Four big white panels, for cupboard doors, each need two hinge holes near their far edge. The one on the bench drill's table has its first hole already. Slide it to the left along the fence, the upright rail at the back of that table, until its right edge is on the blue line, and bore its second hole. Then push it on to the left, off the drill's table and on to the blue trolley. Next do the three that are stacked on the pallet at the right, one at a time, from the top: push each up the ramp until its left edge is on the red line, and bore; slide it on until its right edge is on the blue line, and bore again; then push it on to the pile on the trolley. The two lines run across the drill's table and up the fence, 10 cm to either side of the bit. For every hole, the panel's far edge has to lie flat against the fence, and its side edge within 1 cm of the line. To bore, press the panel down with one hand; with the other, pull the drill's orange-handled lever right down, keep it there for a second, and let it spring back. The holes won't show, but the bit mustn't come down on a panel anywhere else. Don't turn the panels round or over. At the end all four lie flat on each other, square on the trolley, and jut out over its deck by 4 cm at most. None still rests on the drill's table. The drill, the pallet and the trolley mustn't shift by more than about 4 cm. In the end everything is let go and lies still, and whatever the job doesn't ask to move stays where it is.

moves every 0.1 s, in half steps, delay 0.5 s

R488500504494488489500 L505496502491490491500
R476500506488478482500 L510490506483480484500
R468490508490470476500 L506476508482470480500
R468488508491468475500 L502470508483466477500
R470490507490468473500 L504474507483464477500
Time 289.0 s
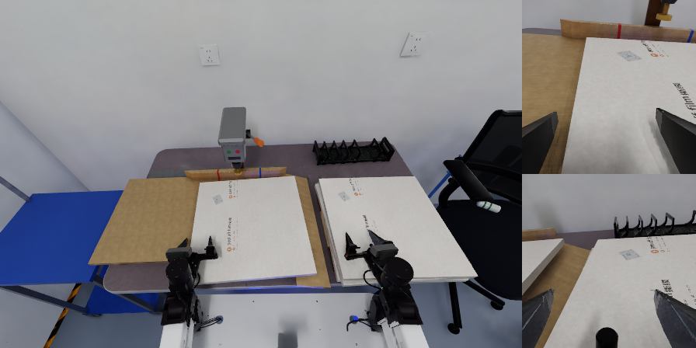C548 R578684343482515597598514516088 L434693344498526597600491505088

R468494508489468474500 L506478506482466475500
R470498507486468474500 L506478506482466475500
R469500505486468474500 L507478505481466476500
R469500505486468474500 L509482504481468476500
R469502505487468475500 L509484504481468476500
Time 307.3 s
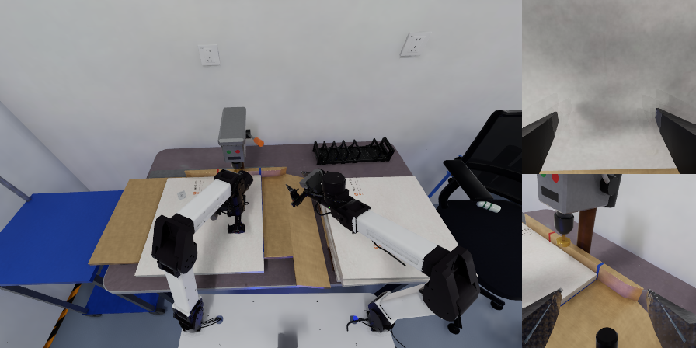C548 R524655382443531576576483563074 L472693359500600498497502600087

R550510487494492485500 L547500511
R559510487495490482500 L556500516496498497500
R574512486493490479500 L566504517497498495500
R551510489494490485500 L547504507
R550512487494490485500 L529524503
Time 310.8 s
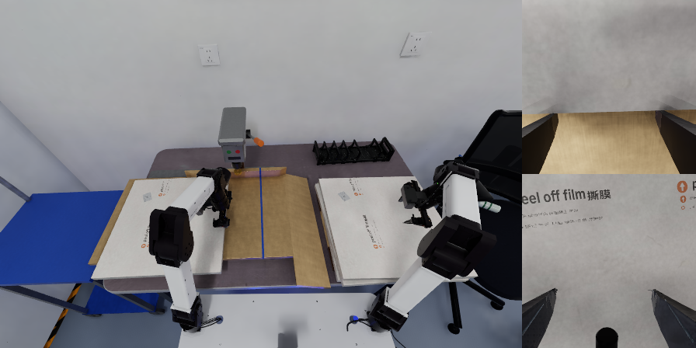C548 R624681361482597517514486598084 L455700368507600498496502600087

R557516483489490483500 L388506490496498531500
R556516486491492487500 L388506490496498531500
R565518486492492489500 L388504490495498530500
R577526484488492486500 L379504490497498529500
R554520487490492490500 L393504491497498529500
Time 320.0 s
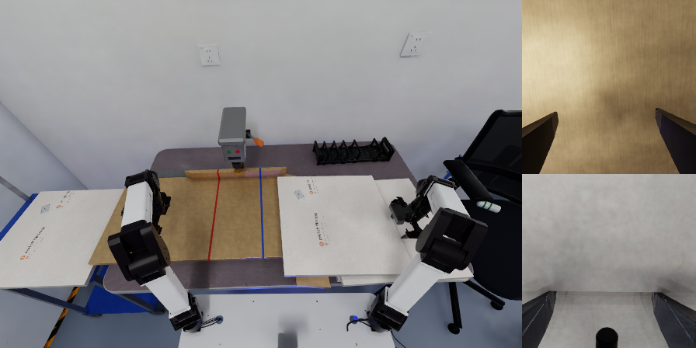C548 R622701355487599499499501600084 L397689355483598496497503600087

R395496504500496525500 L544496490500496491500
R396496505500496525500 L544496488498496492500
R396496505500498521500 L551496489500498491500
R383494510500496518500 L564494488499498489500
R400494508501496522500 L542496489498496492500
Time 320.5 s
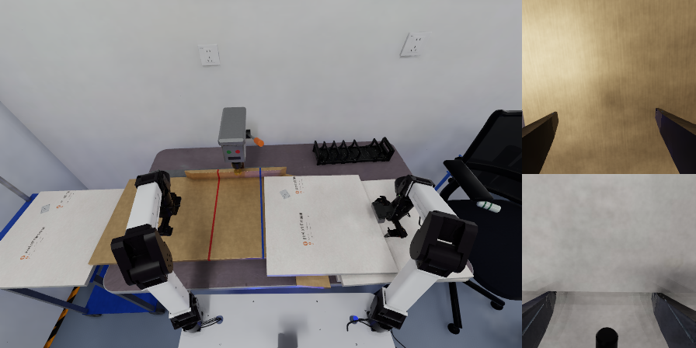C548 R607701357488599498498501600084 L408688354488599497498503600087

R399494506502496524500 L542498489498496492500
R397496507500498521500 L551500489498498492500
R384496512500496521500 L564498488499498489500
R396494510500496525500 L544498488498496492500
R396494508500496525500 L542500489499496494500
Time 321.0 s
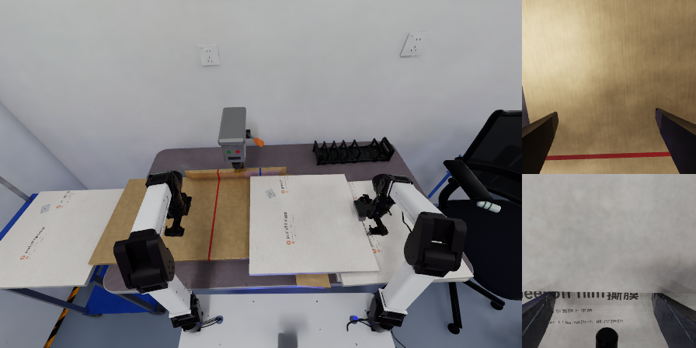C548 R592701359487599498497502600084 L419688353493600498498502600087

R392494506500498521500 L551504489
R379494508500498521500 L562506492
R381494507500498525500 L565510495
R395496504500496525500 L562510494
R413494503501496522500 L555510493
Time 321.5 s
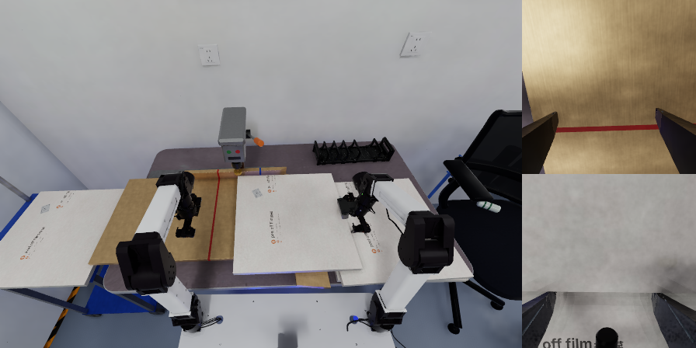C548 R578701362487599498496501600084 L429688352497600498498502600087

R435494501499496519500 L531508495
R439494501499496519500 L525508496
R439494501500496518500 L526506493
R436494503501496520500 L528506492
R436494503500496521500 L521506493
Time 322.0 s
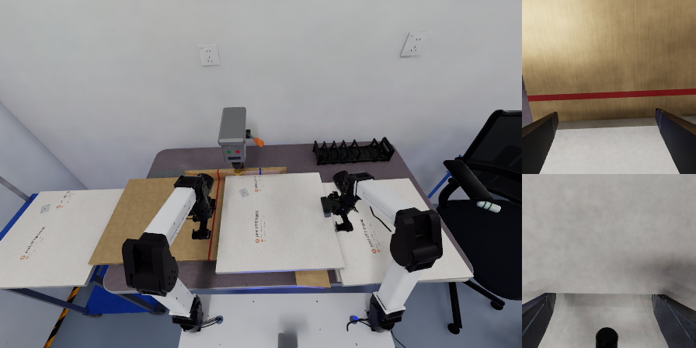C548 R563701363487599498497502600084 L443690352498600498498502600087

R438494503500496521500 L518506495
R440494502500496521500 L517504493
R442494502502496521500 L517504493
R442494502502496521500 L515504494
R442494502501496520500 L512504493
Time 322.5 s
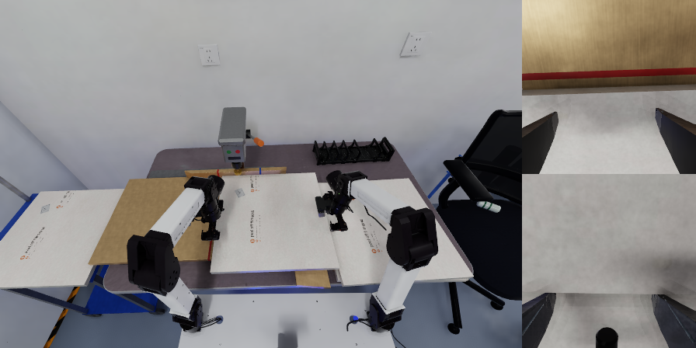C548 R559701363488599498497502600084 L450692352498600498498501600087

R446494501501496520500 L508500494
R451494501501496520500 L503500494
R454494502500496521500 L501500493
R455496501500496521500 L501498493
R455494501501496520500 L501498493
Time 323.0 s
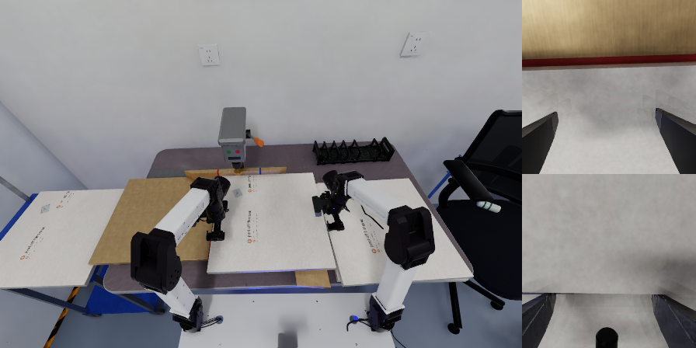C548 R556701364488599498497502600084 L453693352498600498497501600087

R455494501501496520500 L499498494
R455496501501496520500 L499498494
R455496501501496520500 L501498493
R455496501501496520500 L499498494
R455494501501496520500 L499500494
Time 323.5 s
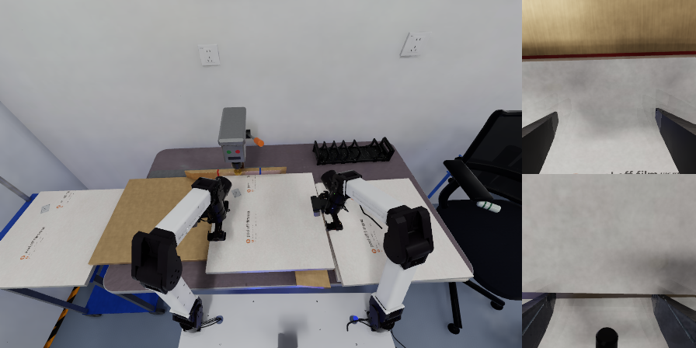C548 R555701364488599497497502600084 L454693352498600498497502600087

R455494501501496520500 L499498494
R455494501501496520500 L499498494
R455494501501496520500 L499498494
R455496501501496520500 L501498493
R455496501501496520500 L501498493
R455494501501496520500 L499500494
R455494501501496520500 L500500496
R455496501501496520500 L500500496
R455496501501496520500 L500498496
R455494501501496520500 L500498496
R455494501501496520500 L500498496
R455496501501496520500 L499498494
R455494501501496520500 L499498494
R455494501501496520500 L500500496
R455494501501496520500
R472472503507502530500 L501518497
R491448505512508539500 L501538497
R498442505514510538500 L500540500
R484438508512512532500 L501530502
R475438513513514525500 L501524502
R474442514513514520500 L500526500
R469442514512514518487 L500524500
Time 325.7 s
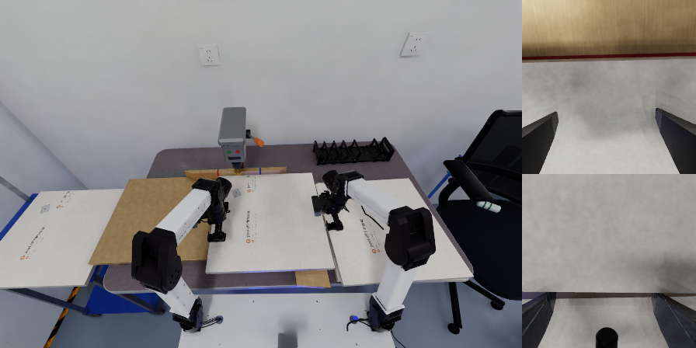C548 R555699364482598500499500600084 L454695351498600497497503600087

R463440515511516521487 L500524500
R461438516511516521493 L500522500
R460434519514516522490 L500522500
R458434520514518522491 L500522500
R462436518513516520495 L500522500
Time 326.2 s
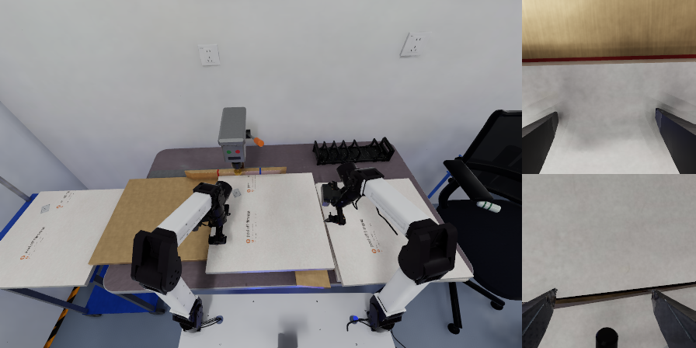C548 R551685366461591513510491599081 L454698351499600499497501600087

R460434519514516522491 L500522500
R460432519512518523491 L500522500
R461434521514516522495 L500522500
R461432521514518522490 L500522500
R461430521515518524491 L500522500
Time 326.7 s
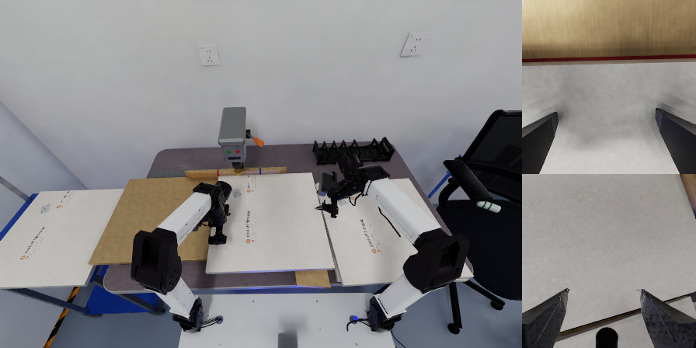C548 R544672369451583524522485596063 L454698351499600499497501600087

R464432522514518522495 L500522500
R467430522516520521490 L500522500
R465430523516520521490 L500522500
R467430522516518521495 L500522500
R468428524514520522491 L500522500
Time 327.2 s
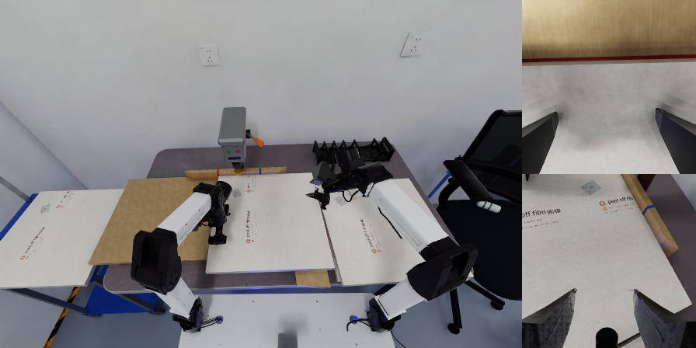C548 R534657373441571539537481591048 L454698351499600499497501600087

R465426523515520524491 L500522500
R468430524516520521495 L500522500
R468432524516520521490 L500522500
R466430525515522524491 L500522500
R468432524514520522495 L500522500
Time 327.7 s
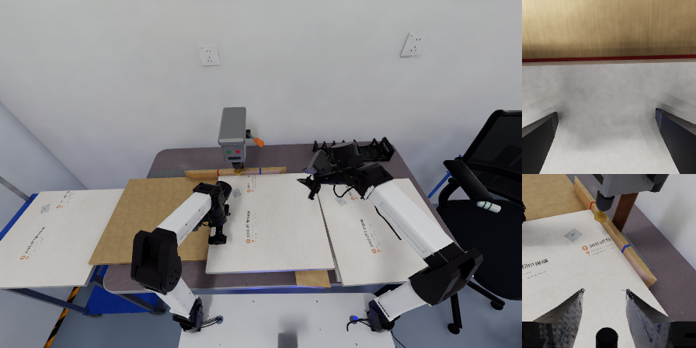C548 R525643376436557552551480584034 L454698351499600499497501600087

R466434530515520524491 L500522500
R462436534516522526491 L500522500
R466446530514520522495 L500522500
R462452536515520524500 L500522500
R456454544517522527500 L500522500
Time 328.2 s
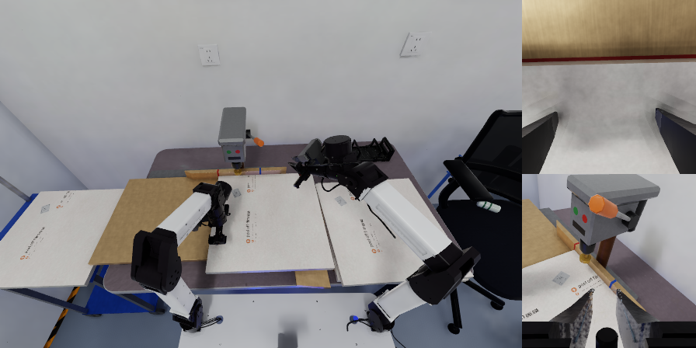C548 R517630380435542564562481576019 L454698351499600499497501600087

R461462541515520524500 L500522500
R462468543515520524500 L500522500
R457468548516522526500 L500522500
R456474546515520524500 L500522500
R456478549513520525500 L500522500
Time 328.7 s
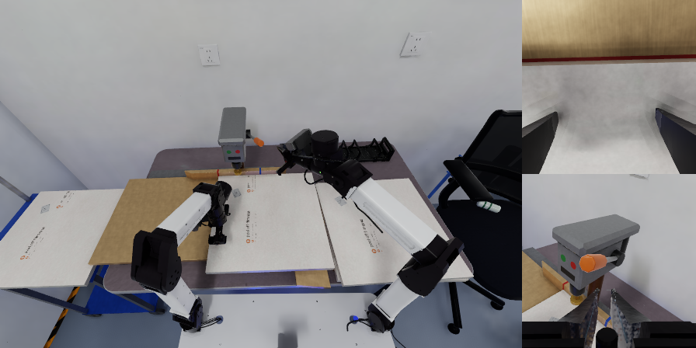C548 R506618386439524576575485565011 L454698351499600499497501600087

R455474551514520526500 L500522500
R457478548513520525500 L500522500
R480518522508514516500 L500522500
R501548497505508509500 L500522500
R508532494504504507500 L500522500
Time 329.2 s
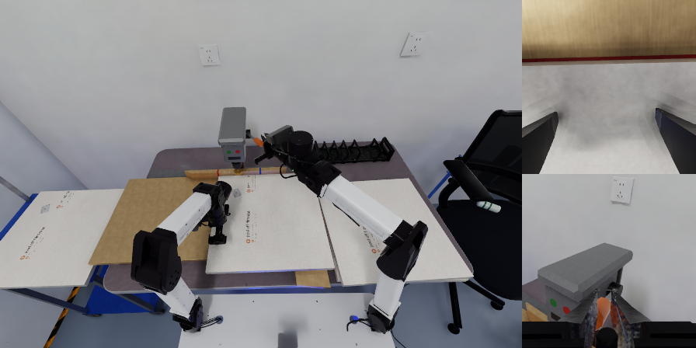C548 R494614396446507584584492554011 L454698351499600499497501600087

R506546494 L500522500
R505572493 L500522500
R504564498496506497500 L500522500
R503574501494506497500 L500522500
R504594498493506495500 L500522500
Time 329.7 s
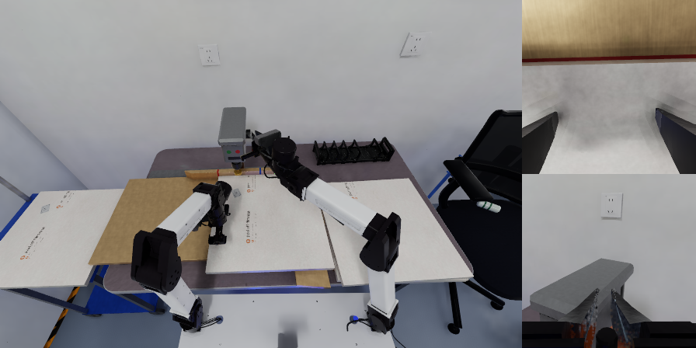C548 R487617401453495588588498547010 L454698351499600499497501600087

R504596498493506495500 L500522500
R503600501493506495500 L500522500
R496600497494502497500 L500522500
R496604497495502496500 L500522500
R496576497495502496500 L500522500
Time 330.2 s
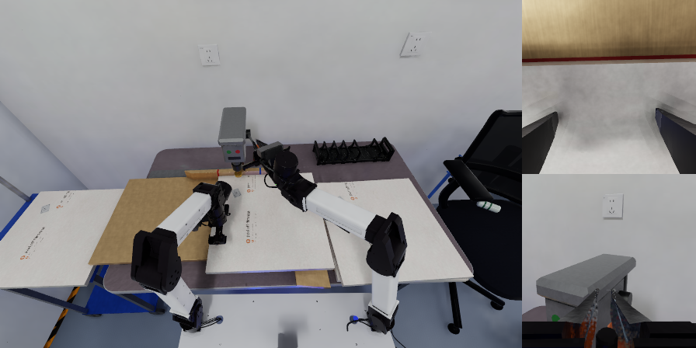C548 R488625398453490587588500548010 L454698351499600499497501600087

R497576499495502496500 L500522500
R499582498495502496500 L500522500
R501600497494502497500 L500522500
R499584498492502493500 L500522500
R498590501488502490500 L500522500
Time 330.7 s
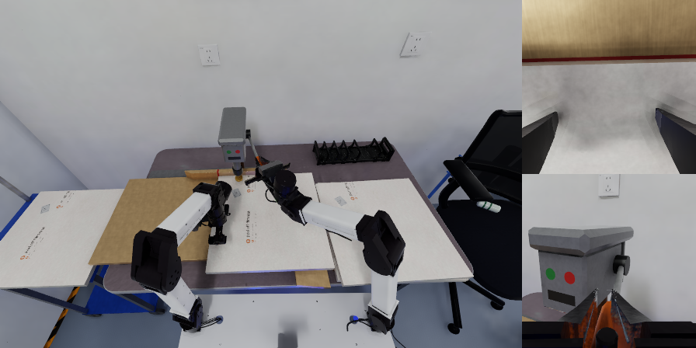C548 R489642397455491589589500545011 L454698351499600499497501600087

R499596503487502489500 L500522500
R499602503487502489500 L500522500
R499596503484502486500 L500522500
R498592501484502486500 L500522500
R498592501483502484500 L500522500
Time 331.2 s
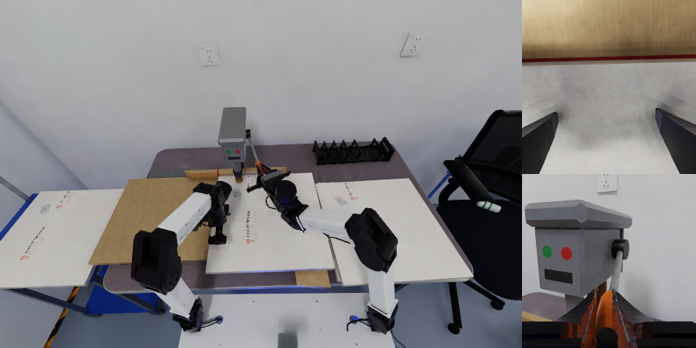C548 R490650397455487588589501545012 L454698351499600499497501600087

R499594503483502484500 L500522500
R498594501483502484500 L500522500
R498596501482502483500 L500522500
R496598502480502484500 L500522500
R497604504479502482500 L500522500
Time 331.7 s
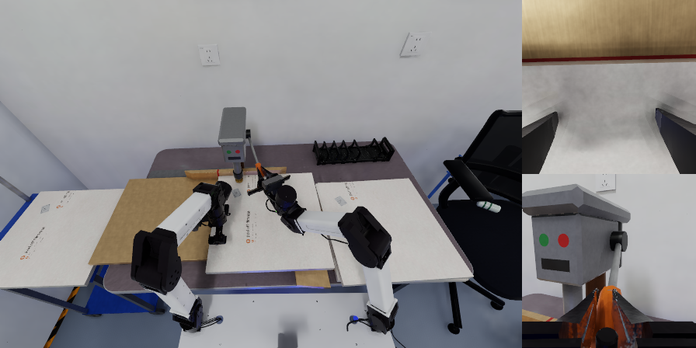C548 R490656398456483588589502545013 L454698351499600499497501600087

R497604504478502480500 L500522500
R495604503475502479500 L500522500
R495604503474500477500 L500522500
R495604503474500477500 L500522500
R494604501474500477500 L500522500
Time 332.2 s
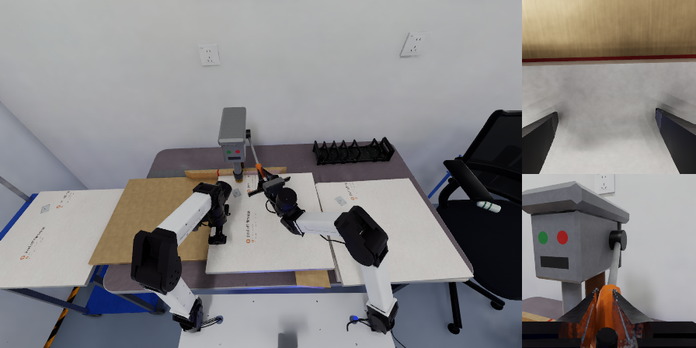C548 R491657398456480588589503545013 L454698351499600499497501600087

R491604500474500477500 L500522500
R491604500474500477500 L500522500
R494604501474500477500 L500522500
R494604501474500477500 L500522500
R494604501474500477500 L500522500
R494604501474500477500 L500522500
R494604501474500477500 L500522500
R491574500474500477500 L500522500
R491544500474500477500 L500522500
R494518501477500478500 L500522500
R496514500483500484500 L500522500
R499492489487500489515 L500522500
R504474482491500491515 L500522500
R510462476492500493509 L500522500
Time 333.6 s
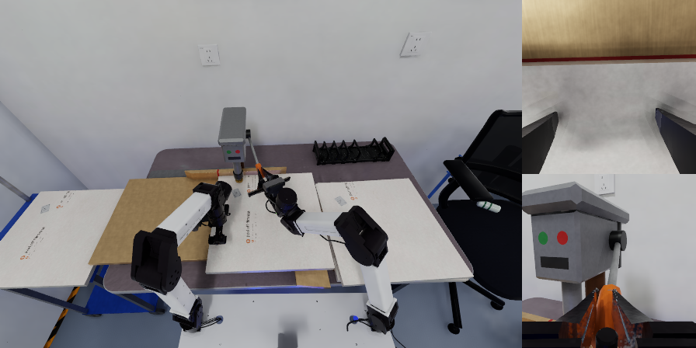C548 R490657398456482588589503545013 L454698351499600499497501600087

R520484465485494481518 L500522500
R525500448480484472517 L500522500
R536512449480480467517 L500522500
R548524458483480468509 L500522500
R556542470482480466508 L500522500
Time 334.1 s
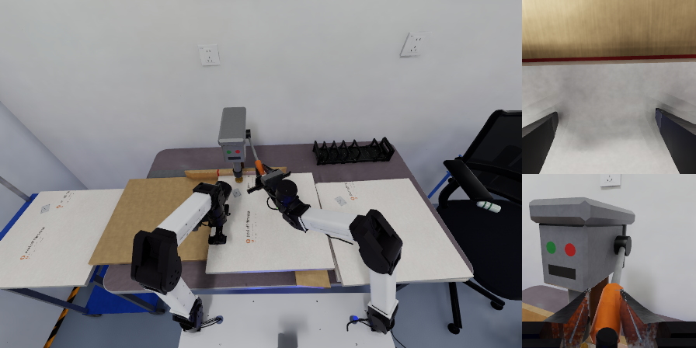C548 R490649395454492588589500546026 L454698351499600499497501600087

R559544475482478466500 L500522500
R562542476482478466506 L500522500
R562542476482478466500 L500522500
R559542475483476468506 L500522500
R562542476483476468500 L500522500
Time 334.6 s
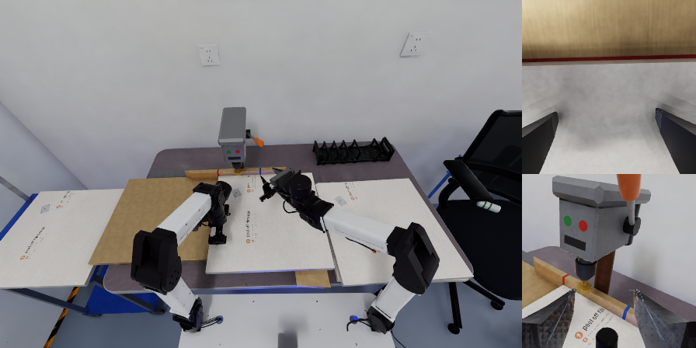C548 R499651385443516580580488559052 L454698351499600499497501600087

R561538474485476467506 L500522500
R561536474485476467500 L500522500
R559536475485476467506 L500522500
R561538474485476467500 L500522500
R561542474482474466506 L500522500
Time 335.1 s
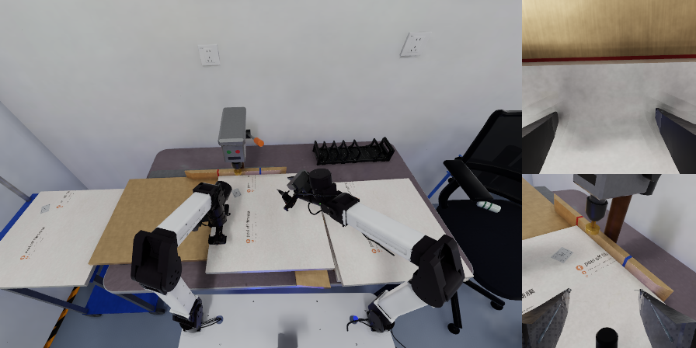C548 R514661380437544564563481575061 L454698351499600499497501600087

R563544473482474466500 L500522500
R563544473483474468505 L500522500
R563542473485474467500 L500522500
R563542473484474466506 L500522500
R566542474484474466505 L500522500
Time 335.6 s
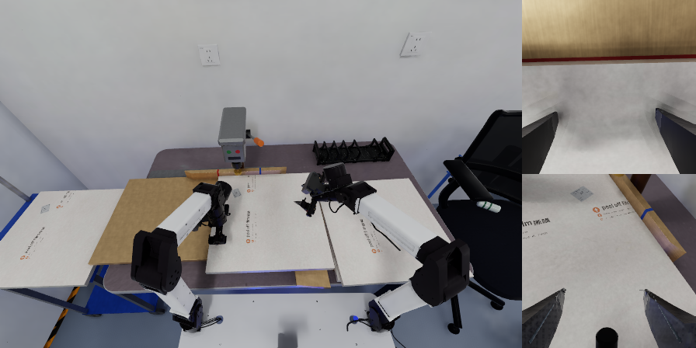C548 R529670374441568544542480588070 L454698351499600499497501600087

R568544475481474465506 L500522500
R568542475481474465500 L500522500
R564542475484474466506 L500492500
R562542476484476466500 L500462500
R542528485490484476500 L500464496
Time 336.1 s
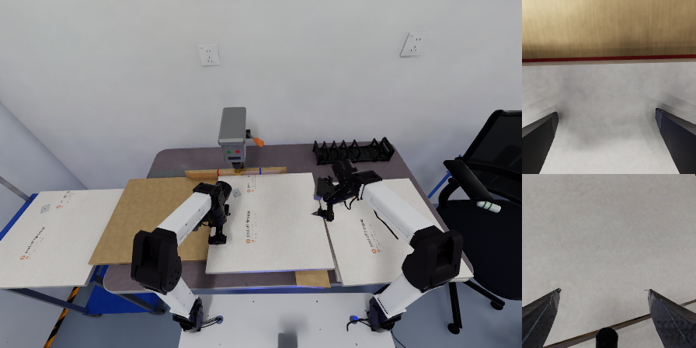C548 R543679368454586521520487597078 L454698351499600499497501600087

R522542490495490487500 L499480494
R509560495498494492500 L499496494
R508570498499496494500
R479540502
R450512504
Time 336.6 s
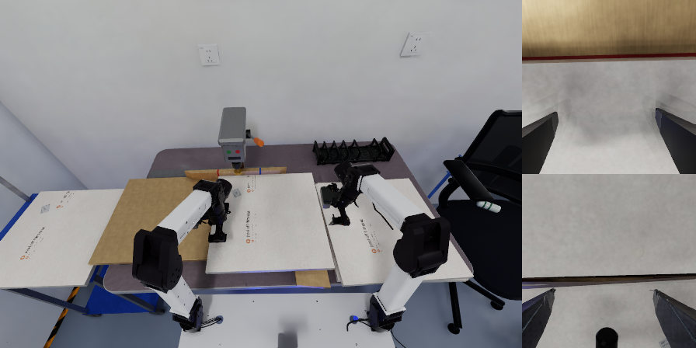C548 R557689363475597501499498600087 L454695352498600498497502600087

R433498502
R430498501
R405498496500498509500
R377496495499496519500
R364494496498496526500
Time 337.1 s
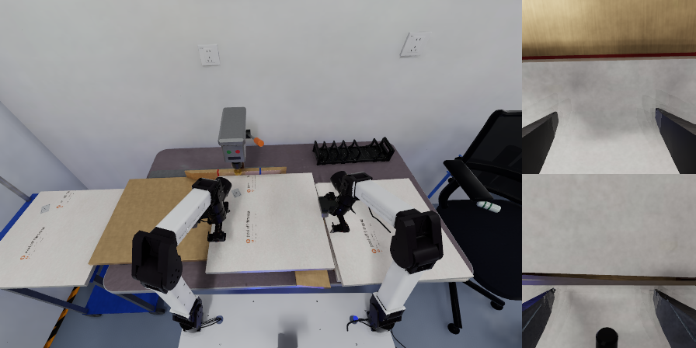C548 R557700362479598498495502600087 L454694351498600497497503600087

R391492495498496526500
R398492496499496523500
R396494496499496519500
R381496498500496518500
R394494497500496521500
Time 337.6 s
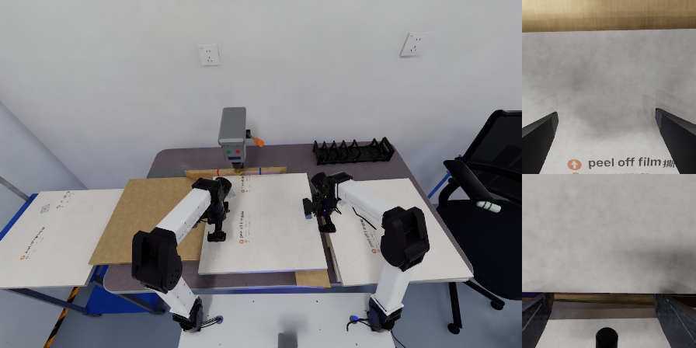C548 R549700362492600499497501600087 L454694351498600497496503600087

R394494500499496523500
R393494503497496520500
R382494504499496519500
R394494502501496522500
R391492504502496524500
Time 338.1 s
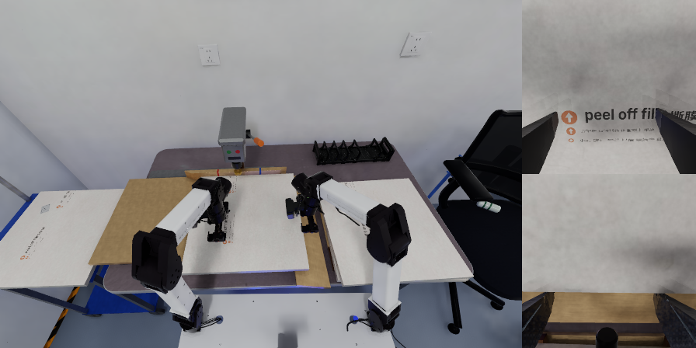C548 R531700362490600499497501600087 L454694351498600497496503600087

R389492505500496521500
R383496506501496520500
R394496502501496522500
R402494500500496525500
R416494500500496525500
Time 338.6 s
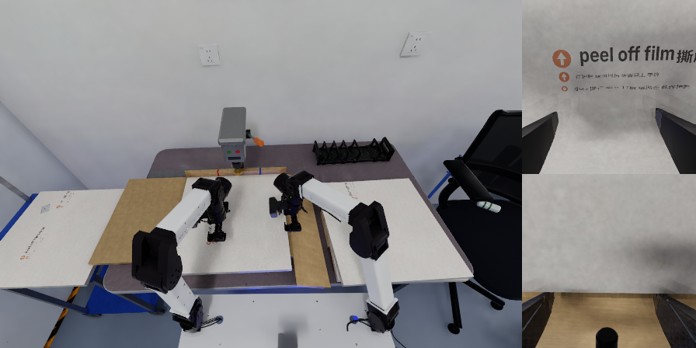C548 R518700363490599498497502600087 L454694351498600497496503600087

R419494498500496525500
R419494498500496525500
R421494497500496525500
R426494497500496525500
R429494495500496525500
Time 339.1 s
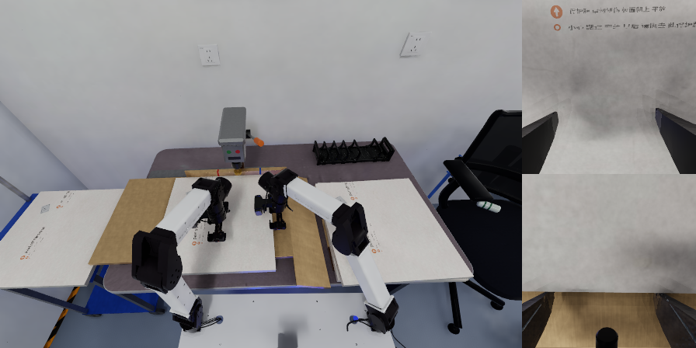C548 R504700366487599498497501600087 L454694351498600497496503600087

R432494496499496523500
R431494494499496523500
R431494494500496525500
R435492494499496523500
R440492494499496523500
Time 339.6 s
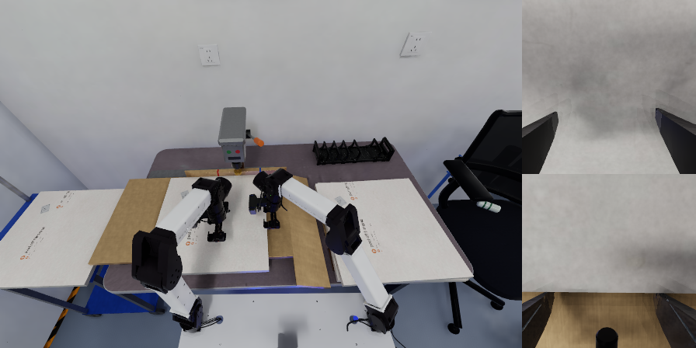C548 R498700367484599499497501600087 L454694351498600497496503600087

R445494491498496522500
R448494492500496521500
R448492492500496521500
R448494492500496521500
R448494492500496521500
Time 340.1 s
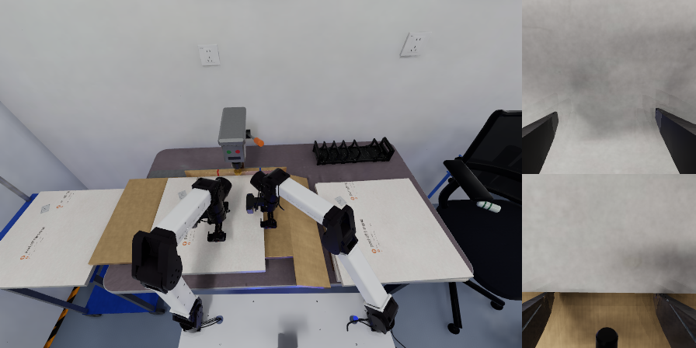C548 R495701367482598499497501600087 L454694351498600497496503600087

R448492492500496521500
R448492492500496521500
R448492492500496521500
R468470495504504529500 L500516500
R488448495510510540500 L500534500
R496438500512512539500 L500538500
R496426514516516534492 L501530502
R507432521517520527492 L501526502
R509440520514518522500 L500524500
R505434522515518524490 L500524500
R504430520515518524490 L500522500
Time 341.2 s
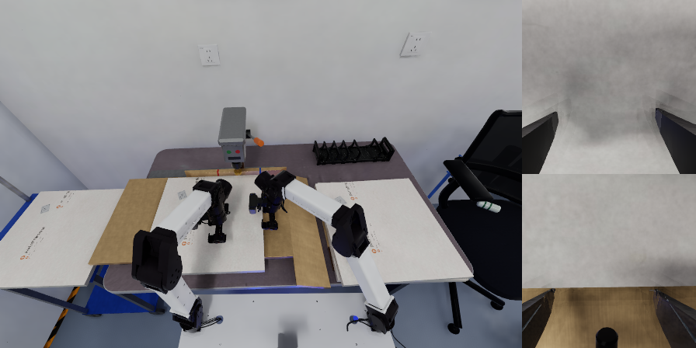C548 R495696365470595502500498600087 L454697351498600497496503600087

R502432521514518522494 L500522500
R502428521515518524489 L500522500
R504428520515520524490 L500522500
R504432520514518522495 L500522500
R503428523515518524490 L500522500
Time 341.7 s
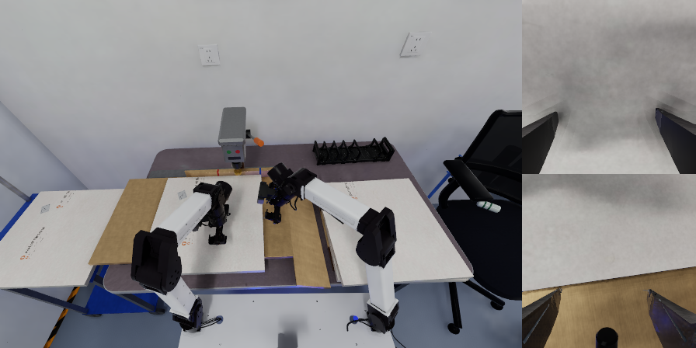C548 R497681368453587516514489598073 L454698351498600499496501600087

R507426526515520524490 L500522500
R506430524514520522494 L500522500
R508426523517520523489 L500522500
R509424525517522523490 L500522500
R509428525516520521495 L500522500
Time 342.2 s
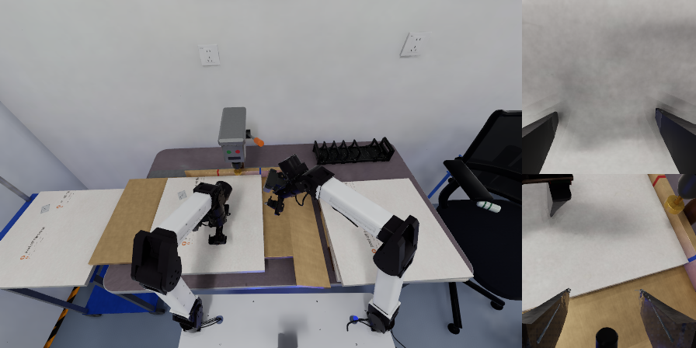C548 R498665371442575531529483594058 L454698351498600499496501600087

R509424525515520524490 L500522500
R511420526516522526490 L500522500
R510424524515522524494 L500522500
R510420524517522523489 L500522500
R510418524518522525490 L500522500
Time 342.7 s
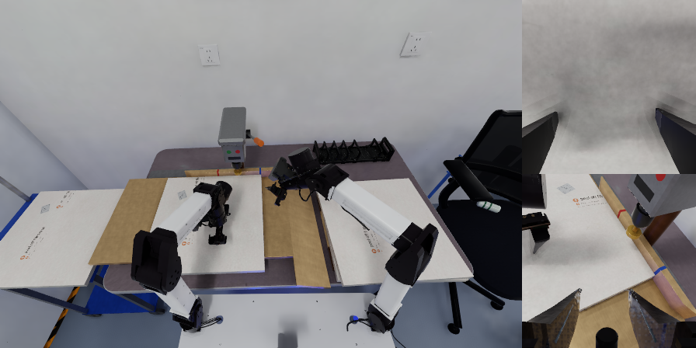C548 R500650375436562546544481588041 L454698351498600499496501600087

R511422521517520523495 L500522500
R506420524517522527490 L500522500
R503416530518524529490 L500522500
R500434525515520524494 L500522500
R489442535516522526500 L500522500
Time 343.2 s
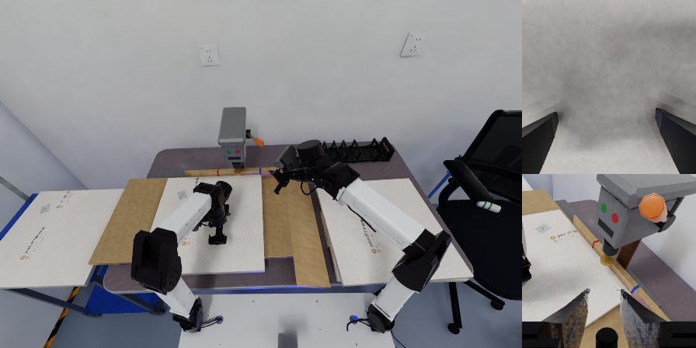C548 R501635379434546559558481579025 L454698351498600499496501600087

R478448548518524529500 L500522500
R467454561519526531500 L500522500
R461460564520526533500 L500522500
R468472551514522526500 L500522500
R467476549513522525500 L500522500
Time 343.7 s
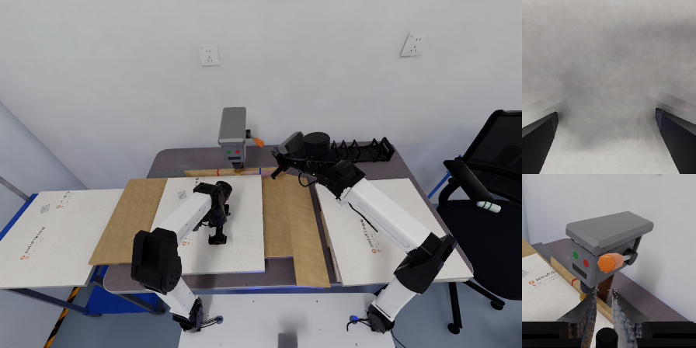C548 R502620384437527573572484568012 L454698351498600499496501600087

R463472554517522527500 L500522500
R467478549515520524500 L500522500
R484518522508514516500 L500522500
R504546498505508509500 L500522500
R507530492504506507500 L500522500
